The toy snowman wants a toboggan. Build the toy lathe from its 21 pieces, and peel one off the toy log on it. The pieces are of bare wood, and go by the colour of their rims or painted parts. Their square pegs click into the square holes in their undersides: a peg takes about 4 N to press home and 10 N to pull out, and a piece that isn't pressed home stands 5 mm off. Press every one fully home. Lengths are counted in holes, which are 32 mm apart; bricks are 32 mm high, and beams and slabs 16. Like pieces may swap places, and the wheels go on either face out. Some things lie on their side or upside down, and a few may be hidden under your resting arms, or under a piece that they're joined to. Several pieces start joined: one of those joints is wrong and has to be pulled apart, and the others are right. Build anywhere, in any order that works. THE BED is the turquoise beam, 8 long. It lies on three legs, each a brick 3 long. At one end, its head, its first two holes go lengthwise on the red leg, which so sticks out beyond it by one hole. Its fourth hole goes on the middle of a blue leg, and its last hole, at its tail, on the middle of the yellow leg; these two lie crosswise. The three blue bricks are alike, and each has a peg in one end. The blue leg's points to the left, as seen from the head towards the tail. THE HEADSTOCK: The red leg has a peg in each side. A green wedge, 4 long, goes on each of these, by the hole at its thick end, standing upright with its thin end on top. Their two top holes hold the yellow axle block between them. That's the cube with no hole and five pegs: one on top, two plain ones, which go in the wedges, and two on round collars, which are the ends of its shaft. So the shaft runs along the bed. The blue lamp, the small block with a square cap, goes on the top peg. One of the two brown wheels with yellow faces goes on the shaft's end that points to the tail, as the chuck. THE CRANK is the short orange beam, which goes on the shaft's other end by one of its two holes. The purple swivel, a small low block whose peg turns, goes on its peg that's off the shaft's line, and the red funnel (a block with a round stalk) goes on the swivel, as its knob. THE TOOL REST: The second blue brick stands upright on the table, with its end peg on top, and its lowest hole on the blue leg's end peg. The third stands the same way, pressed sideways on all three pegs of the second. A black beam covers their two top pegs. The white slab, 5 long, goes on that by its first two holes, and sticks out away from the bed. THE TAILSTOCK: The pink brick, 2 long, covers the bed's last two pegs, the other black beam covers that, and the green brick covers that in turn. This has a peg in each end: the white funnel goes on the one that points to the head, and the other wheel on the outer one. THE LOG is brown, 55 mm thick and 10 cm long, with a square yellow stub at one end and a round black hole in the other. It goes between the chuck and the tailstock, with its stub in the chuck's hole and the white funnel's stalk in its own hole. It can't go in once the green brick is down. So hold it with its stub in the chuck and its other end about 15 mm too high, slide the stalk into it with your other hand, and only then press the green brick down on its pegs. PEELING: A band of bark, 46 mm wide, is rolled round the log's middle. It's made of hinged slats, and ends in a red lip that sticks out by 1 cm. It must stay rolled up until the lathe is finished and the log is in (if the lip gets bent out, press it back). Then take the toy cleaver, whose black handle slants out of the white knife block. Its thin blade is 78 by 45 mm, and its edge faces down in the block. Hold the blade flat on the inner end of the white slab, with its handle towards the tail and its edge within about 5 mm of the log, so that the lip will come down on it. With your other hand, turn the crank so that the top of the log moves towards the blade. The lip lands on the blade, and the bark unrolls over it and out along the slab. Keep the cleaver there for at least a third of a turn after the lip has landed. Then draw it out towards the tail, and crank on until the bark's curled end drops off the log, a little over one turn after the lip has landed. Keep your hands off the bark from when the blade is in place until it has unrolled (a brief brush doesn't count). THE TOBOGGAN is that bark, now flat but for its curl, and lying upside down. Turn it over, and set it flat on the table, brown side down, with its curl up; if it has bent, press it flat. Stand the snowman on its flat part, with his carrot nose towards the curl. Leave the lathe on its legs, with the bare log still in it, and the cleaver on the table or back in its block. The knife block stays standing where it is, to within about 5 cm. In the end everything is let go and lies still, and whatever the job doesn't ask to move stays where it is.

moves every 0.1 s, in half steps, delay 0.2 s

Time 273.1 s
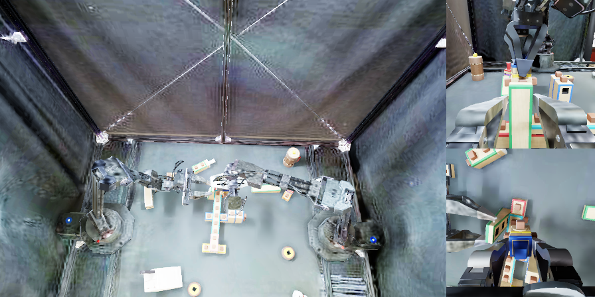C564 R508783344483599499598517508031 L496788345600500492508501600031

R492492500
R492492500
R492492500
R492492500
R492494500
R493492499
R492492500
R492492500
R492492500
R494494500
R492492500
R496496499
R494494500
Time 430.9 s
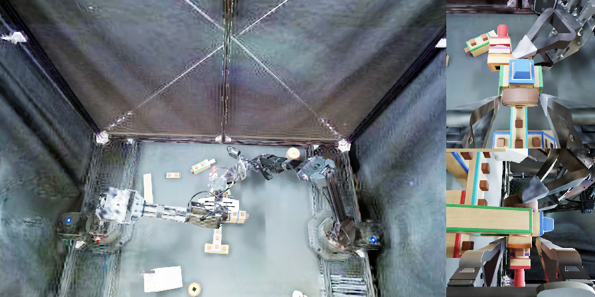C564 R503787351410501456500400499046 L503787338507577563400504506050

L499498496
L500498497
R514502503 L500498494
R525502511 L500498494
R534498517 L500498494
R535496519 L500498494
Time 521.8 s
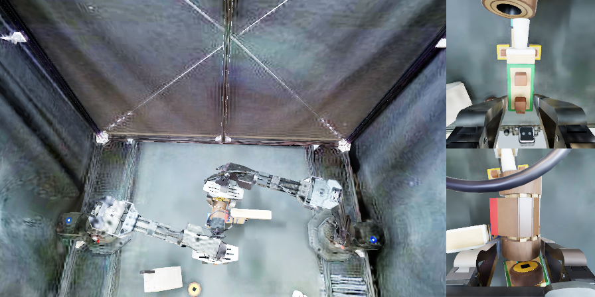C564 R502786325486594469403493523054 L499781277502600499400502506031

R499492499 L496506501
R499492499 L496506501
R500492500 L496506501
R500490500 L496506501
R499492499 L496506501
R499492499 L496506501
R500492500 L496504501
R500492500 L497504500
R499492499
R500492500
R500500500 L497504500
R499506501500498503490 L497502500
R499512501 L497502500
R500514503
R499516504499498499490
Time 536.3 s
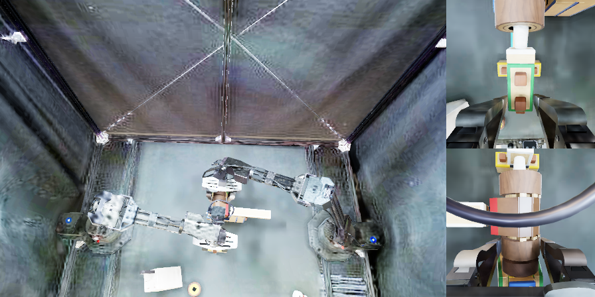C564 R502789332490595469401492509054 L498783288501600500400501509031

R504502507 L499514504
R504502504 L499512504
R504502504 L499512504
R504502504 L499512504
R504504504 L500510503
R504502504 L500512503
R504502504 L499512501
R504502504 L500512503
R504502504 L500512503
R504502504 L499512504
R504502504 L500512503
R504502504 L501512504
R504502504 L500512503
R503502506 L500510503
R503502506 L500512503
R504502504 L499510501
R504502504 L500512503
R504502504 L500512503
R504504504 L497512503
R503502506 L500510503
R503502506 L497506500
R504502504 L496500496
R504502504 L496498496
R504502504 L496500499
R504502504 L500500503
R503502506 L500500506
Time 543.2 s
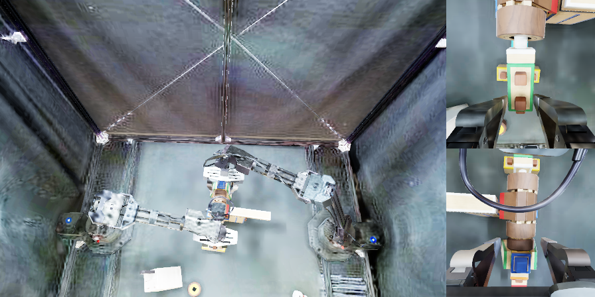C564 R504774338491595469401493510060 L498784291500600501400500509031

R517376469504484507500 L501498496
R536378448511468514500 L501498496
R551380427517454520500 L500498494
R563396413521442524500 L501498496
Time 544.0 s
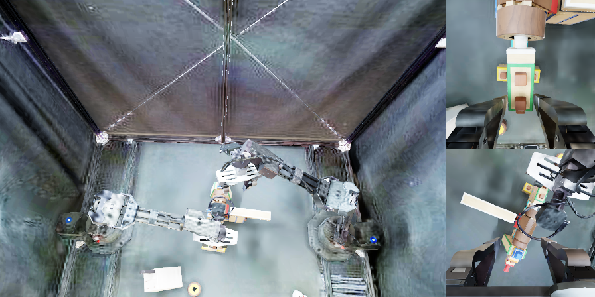C564 R517739325487597479407481470060 L498784291500600501400500509031

R587478434524440519500 L501498496
R591490441524440516500 L500498497
R592496445524438516500 L500498497
R592508454523438514500 L500498497
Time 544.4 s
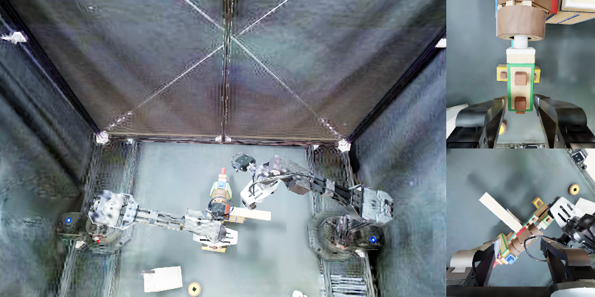C564 R533733314482598487427478435060 L498784291500600501400500509031

R592518460524438513500 L501498496
R588530467524440513500 L501498496
R586538471525440511500 L501498496
R575552476523446509500 L501498496
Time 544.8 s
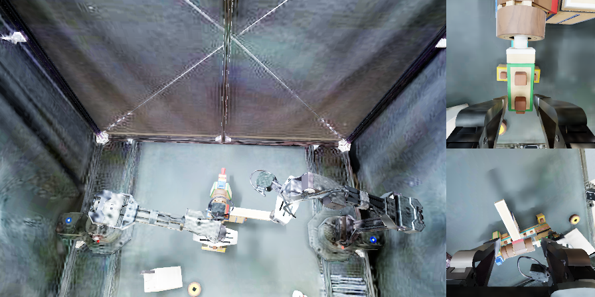C564 R551734308476597495459485410060 L498784291500600501400500509031

R564560482520452506500 L501498496
R538568488514466503500 L500498497
R518570490507480501500 L501498496
R504564490503490497500 L501498496
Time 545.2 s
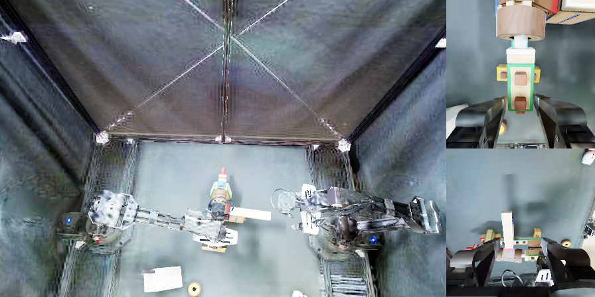C564 R565742305470595501489497401060 L498784291500600501400500509031

R499554493500494497500 L501498496
R494536491499496496500 L501498496
R493518493 L501498496
R493510493 L501498496
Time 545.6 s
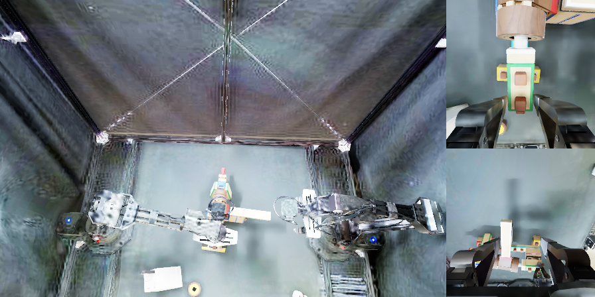C564 R567751305469595502495500400060 L498784291500600501400500509031

R493508493 L501498496
R493508493 L501498496
R492506491 L501498496
R493506493 L501498496
R493506493
R493506493
R493506493
R493506493
R493506493
R493508493
R493506493
R493506493
R493506493
R494506494
R493506493
R494504494
R494504494
R494504494
R496506493
R494504494
R494504494
R494504494
R494504494 L497504500
R494506494 L496508501500504500490
R494504494 L493510501
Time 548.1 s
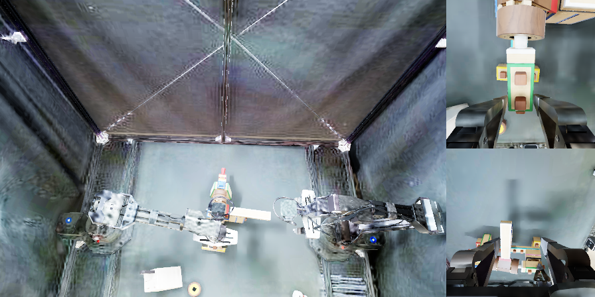C564 R567752305469595502495500400060 L498784291500600500400500509031

R497502494 L489512503501504501490
R499500496 L487512501501504501490
R497500497 L486512503501506501490
L486516503500506503490
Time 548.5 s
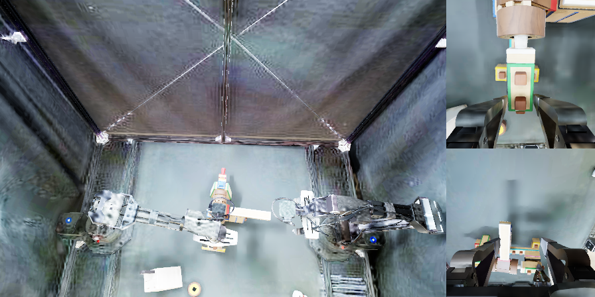C564 R567753304470595501496500400060 L498784291501600500401501510031

L484518504500506503490
R497500497 L500500500500500500490
L500500500500500500490
hold
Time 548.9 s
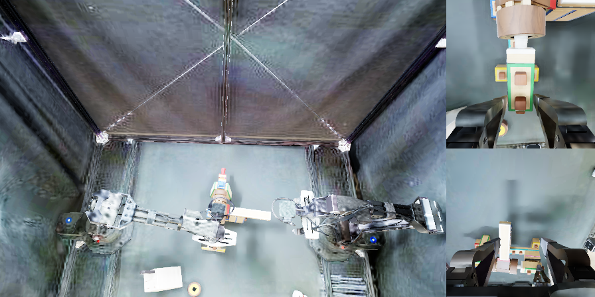C564 R567753304470595501496500400060 L498784291503600500401503513031

hold
L497504500
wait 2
L496498501
L493492501500500503490
L493492501
L494492503500500503490
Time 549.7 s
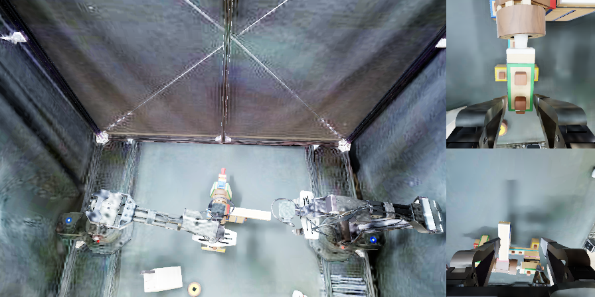C564 R567753304470595501496500400060 L498784291502600500401502513031

L496492504
L496492504501502501490
L496492504
L496496501
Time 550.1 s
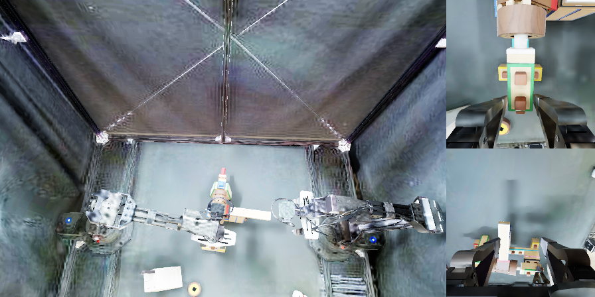C564 R566753304470595501496499400060 L497784291500600500401500513031

L499500504
L499504504
L499506504
L496510504
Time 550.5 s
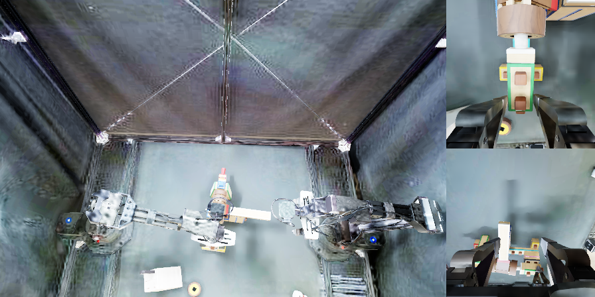C564 R566753304470595501496499400060 L496784291500600500401500513031

L496514504
L496514504
L496514504
L494512503
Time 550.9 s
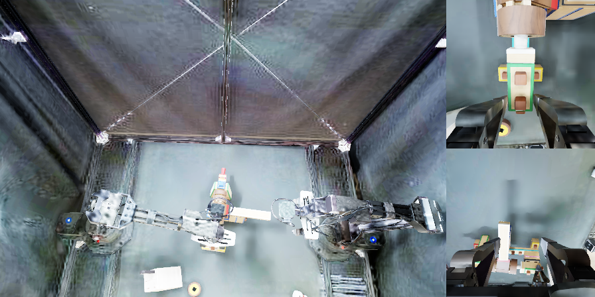C564 R566753304470595501496499400060 L496785291501600500401501513031

L496508504
L496508504
L496508504
L496508504
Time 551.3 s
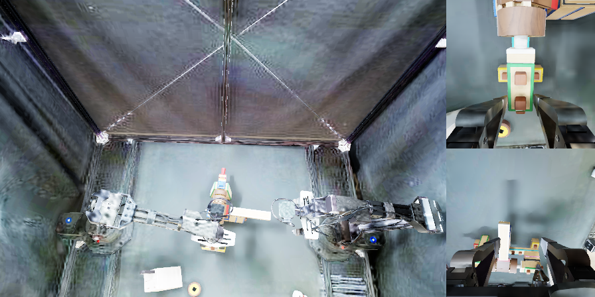C564 R566753304470595501496499400060 L496786291501600500401501513031

L497508506
L496508504
L496508504
L496508504
L496508504
L500500500
L500500500500500500490
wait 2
L499506501
L496516501500500503490
L496522501
L494530503503500506490
L491538503503500509490
L491538503503500509490
L491542503501500507490
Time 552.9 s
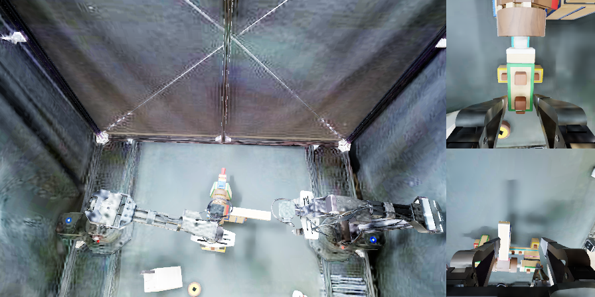C564 R566753304470595501496499400060 L496787291501600500401501513031

L490538504501500507490
L493538504501500507490
L493536504503500509490
L493536504501500510490
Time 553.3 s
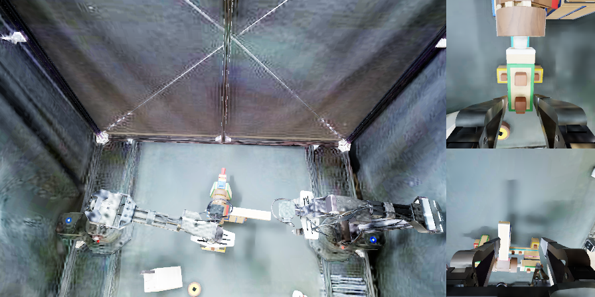C564 R566753304470595501496499400060 L496787291502600500401502513031

L493538504501500510490
L491538506503500509490
L491536503503500509490
L490538504501500510490
L493538504501500510490
L500500500500500500490
L500500500
L499504501
hold
L499504501
L499504501
hold
hold
L499502501500500500517
L500502500500500500517
L497504500499500501514
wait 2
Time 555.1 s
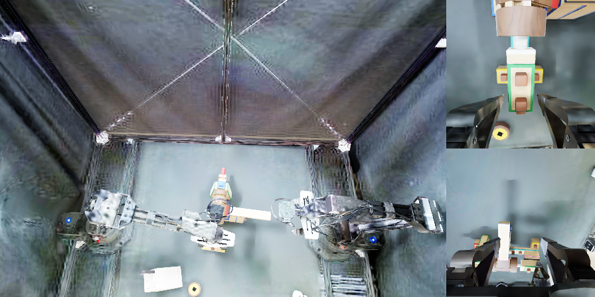C564 R566753304470595501496499400060 L496788291502600500401502514046

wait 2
L499484501
L500468500
L503440500
L506414500
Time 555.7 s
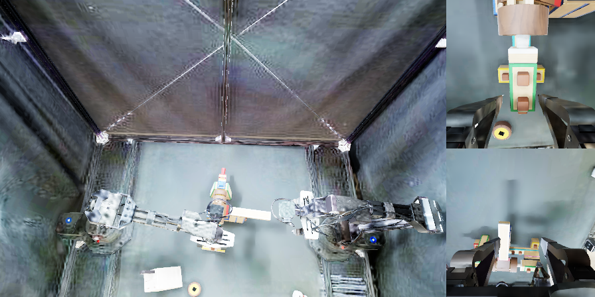C564 R566753304470595501496499400060 L496788290501600500401501514047

L502416484500520492500
L495424469499542487500
R487494499497508500491 L489450455500560483500
R475490500494518497491 L483468443500566483500
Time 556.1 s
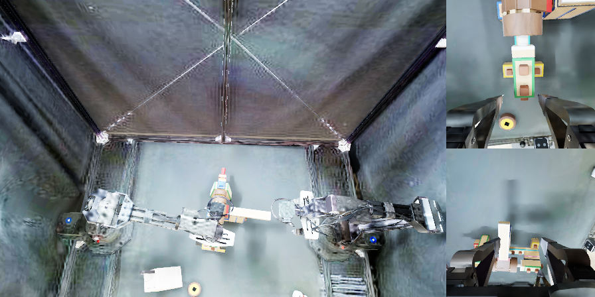C564 R566753304470595501496499400060 L495778290500600500402500521047

R451482498489532494495 L479484445500568483500
R435478497486542491500 L475492449502568484500
R418480497483552491500 L475494452503568483514
R410480497482556490500 L473496450503568483514
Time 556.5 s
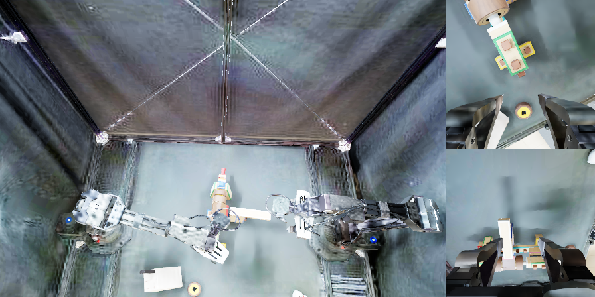C564 R561751304473596500481495402052 L492775281508600498420507559047

R404488497483558489500 L473496450502568482508
R404492497485560490500 L472496455503568483500
R402500498485560490500 L472496455504568482500
R402504498487560490500 L472496455503568480500
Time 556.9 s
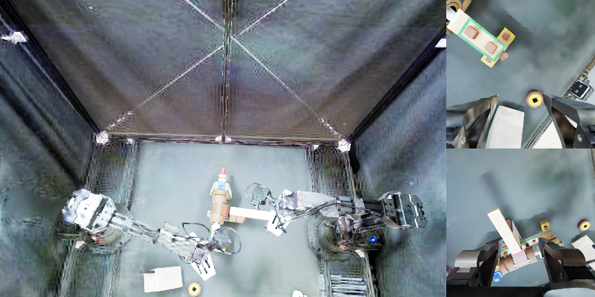C564 R545749303480598498446487417052 L487776273514599495454511588060

R404512499489560489500 L469496455503568480500
R405520498489560489500 L468496456503568480500
R408528498489558489500 L466498457506566480500
R409532499490560490500 L465500456506566480500
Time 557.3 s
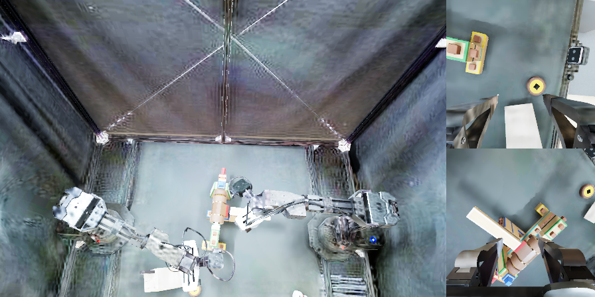C564 R527752303487599496417487447052 L482777266521597491498510599060

R412538499492560489500 L466514457506566477500
R414542501493560487500 L466530457506568477500
R422550501494558489500 L478574469504546484500
R431556501496554490500 L487608479501526490500
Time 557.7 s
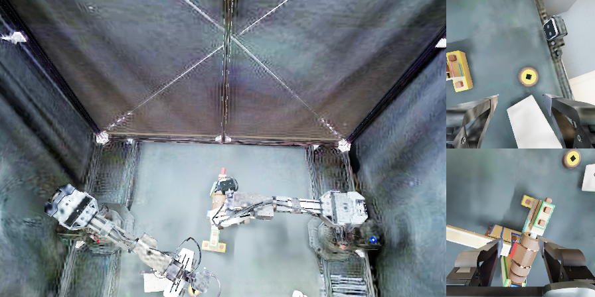C564 R510761303494600493402493484052 L475780259526595485541503591060

R456542501497534494500 L500600489500510494500
R480528500499516499500 L506578492
R494512500501506501500 L509552492
R500506500 L509538492
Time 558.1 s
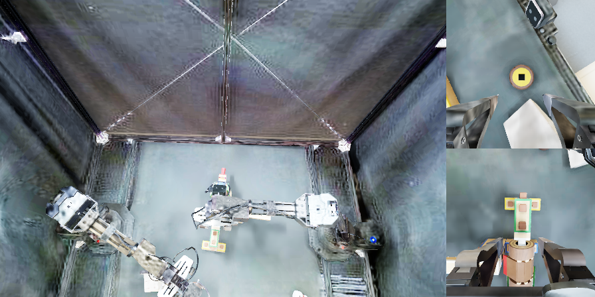C564 R499773303500600491401501513052 L473794256529594482555499583060

R506500500 L504524493
R506496500 L501514496
R507492499 L501510496
R508490500 L501508496
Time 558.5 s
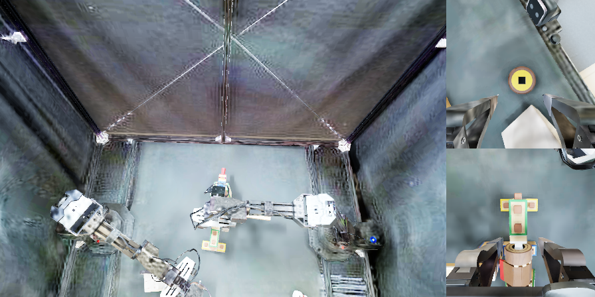C564 R497775303499600491401500515052 L474799255530594482555499583060

R508490500 L500508497
R508490500 L500508497
R508490500 L500508497
R507488501 L500508497
R507486499 L500508497
R507488501 L499508496
R507488499 L500508497
R507488499 L500508497
R507488499 L501508496
R507488501 L500508497
R507486501 L500508497
R507488501 L500508497
R506490500 L501508496
R506488500 L500508497
R504486499 L499506496
R506486500 L500506497
R504488499 L501504496
R504488501 L501504496
R503488500 L500504494
R503486500 L499506496
R503486500 L500504497
R503492500 L501512496
R503500500 L503520494
R501512499 L507528490
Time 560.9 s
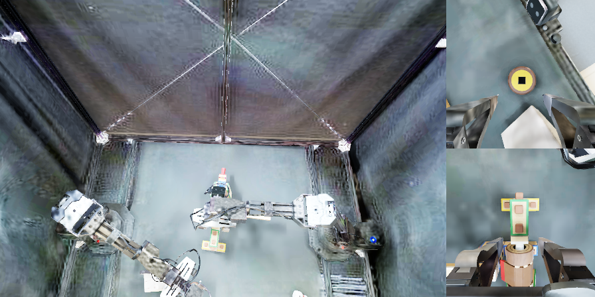C564 R498776303500600492401501515052 L474800255530594482555499583060

R500518500 L509536489
R501526499 L511542489
R501526499 L511540489
R501518499 L509530489
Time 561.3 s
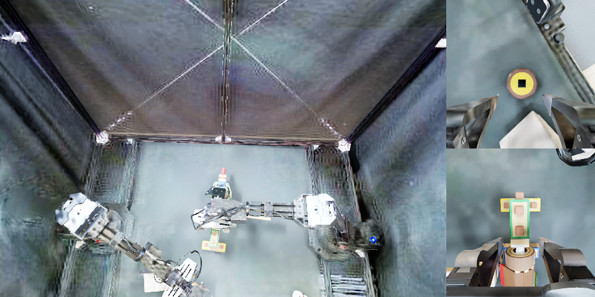C564 R498780303500600492401501515052 L476804255529594482556499583060

R500514500 L507526490
R501514499 L509522492
R500514497 L509518492
R500512497 L509516489
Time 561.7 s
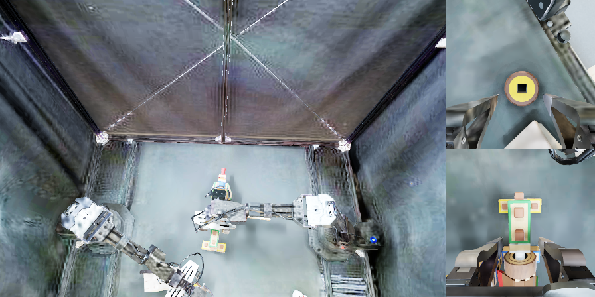C564 R498784302499600492401500516052 L477810254529594482556499583060

R501514499 L509516489
R503514500 L509512489
R500512500 L510508487
R501514499 L510508490
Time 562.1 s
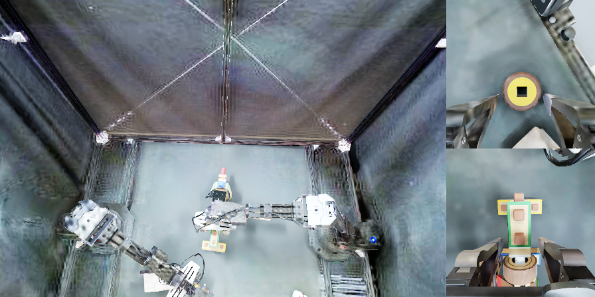C564 R498786302498600492401500516052 L477813253528594482556499583060

R501510499 L509502489
R501508499 L509498489
R501504499 L509496489
R500506500 L510496490
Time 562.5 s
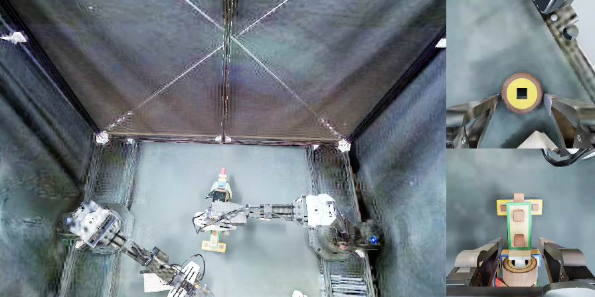C564 R498787302498600492401499516052 L477815253528594483556499583060

L509496489
L509494489
L507496490
L509496489
L509496492
L507496490
L509496492
L509496492
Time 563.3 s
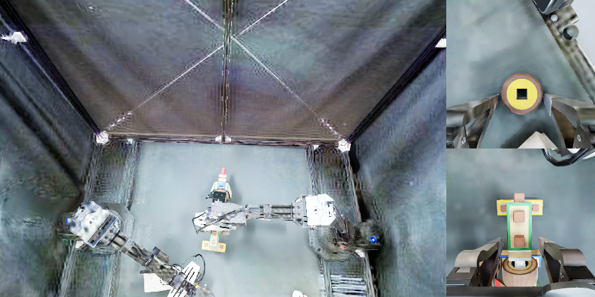C564 R498788302498600492401500515052 L478815253528594482556499583060

L507496490
L507496490
L509496492
L507496490
L507496490
L509496492
L509496492
L507496490
L507496490
L507496490
L507496490
L509496492
L509496492
L509496492
L507496490
L507496490
L507496493
L506496494
L504498493
L504498493
L507496493
L507496493
L507496493
L504498496
L504496493
L504498496
L504498496
L504498496
L503500497
L503498497
L503500497
L503498497
L503498497
L503498497
L501500496
L503500497
L503500497
L503500497
L501500496
L503500497
L503498497
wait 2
L500502500
L499504501
R500500500500500500460 L499504501501500501460
R499500499500500500460 L497504503501500501460
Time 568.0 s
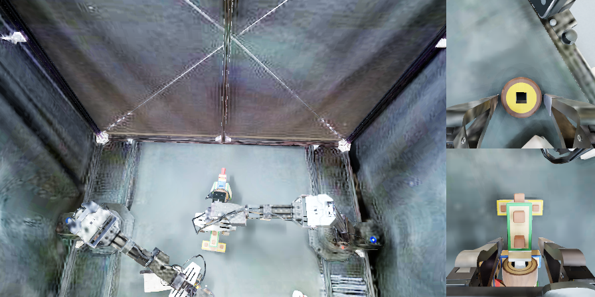C564 R498788302498600492401500515052 L479814252529594482556499583060

R500500500500500500462 L497502503501500501460
R500500500500500500470 L497502503500498500460
R499500499500500500470 L497502503500500500460
R499500499500500500470 L497502503
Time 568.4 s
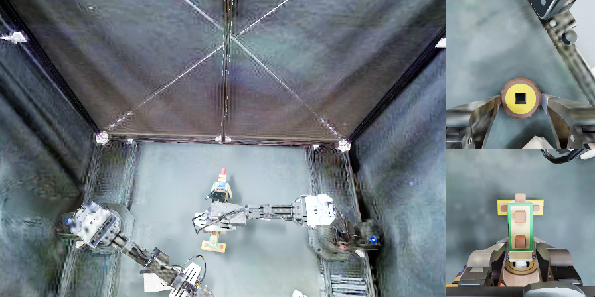C564 R498788302499600492401500515031 L479815252529594482556499583051

L497502503
L497502503
L496504504
L497502503
L497502503
L496502504
L497502503
L496502504
L496502504
L497502503
L496502504
L497502503
L496502504
L497502503
L496502504
L496502504
L497502503
L497502503
L496502504
L497502503
L496502504
L496502504
L496502504
L496502504
L497502503
L496488504
L497474503
L500438503
L504404499
L510384501509510497490
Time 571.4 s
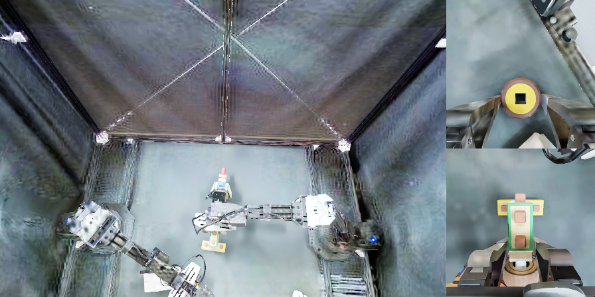C564 R498788302499600492401500515031 L478813253528595483556499583051

L508386509520522497490
L510420521534534500490
L510450527542542500490
L513476533548546503490
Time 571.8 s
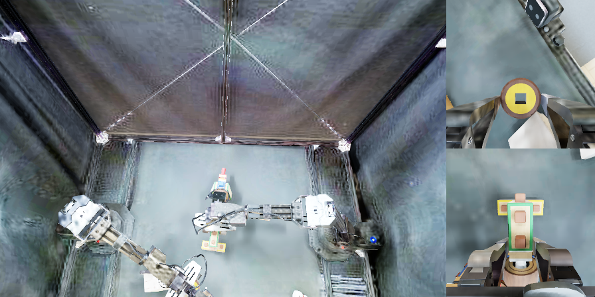C564 R498788302499600492401500515031 L478798255525596489563492577051

L517492537551546503490
L520498540552544507490
L522496540554544509490
L525490540555542510490
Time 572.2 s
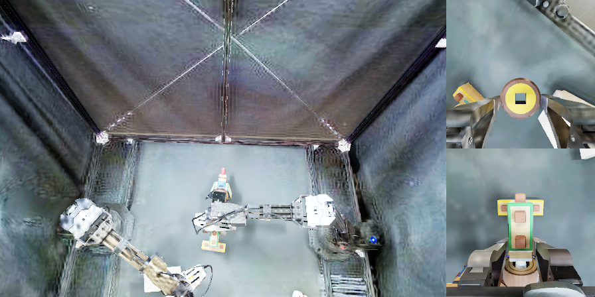C564 R498788302499600492401500515031 L480794261523597511582475551051

L527484538557540509490
L528478537557538509490
L528472534558536510490
L529464533559534512490
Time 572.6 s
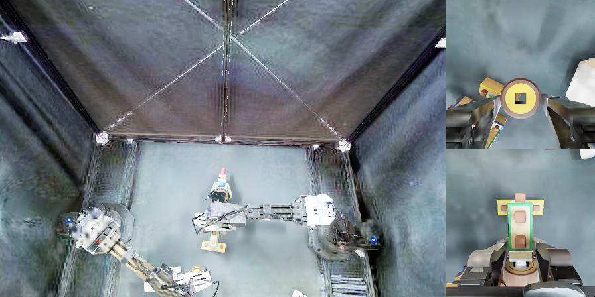C564 R498788302499600492401500515031 L484794268522590537594470517051

L529460530561532513490
L530452524562528515490
L530444519562524515490
L525454523558520513490
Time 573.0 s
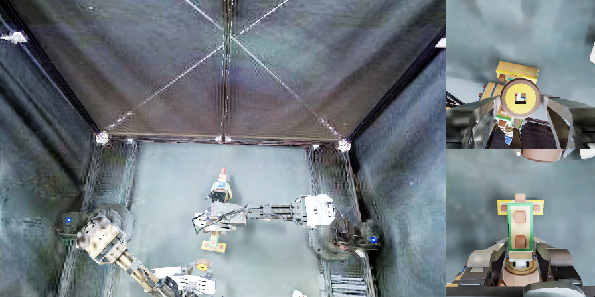C564 R498788302499600492401500515031 L489789274526575561597479485051

L522464528552514510490
L515488530532508504490
L511504531516502499490
L505510528507500499490
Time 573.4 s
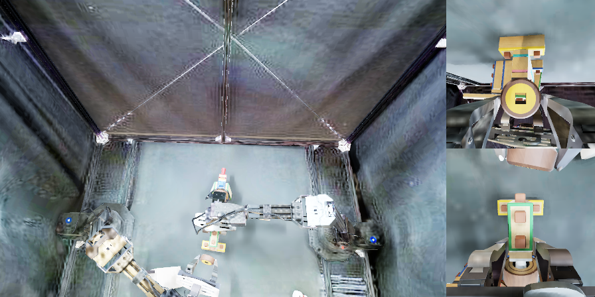C564 R498788302499600492401500515031 L493783277528554579595496469051

L503512528
L501506521
L501500516
L499498513
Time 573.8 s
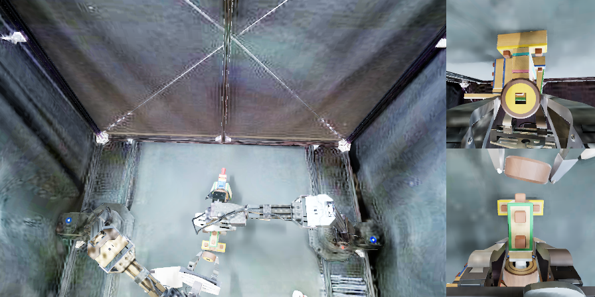C564 R498788302499600492401500515031 L494785280530551580594498467051

L500496511
L500496511
L500496511
L500496511
L500496511
L500496511
L500496511
L497498508
L497496508
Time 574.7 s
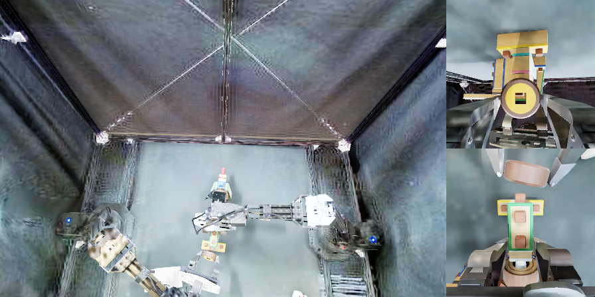C564 R498788302499600492401500515031 L494785281530551581594497467051

L499496507
L497498508
L499496507
L499494507
L499496507
L499496507
L499496507
L499496504
L499498504
L499498504
L499496504
L499498504
L499496504
L501500510
L503504514
L503506517
L501504513
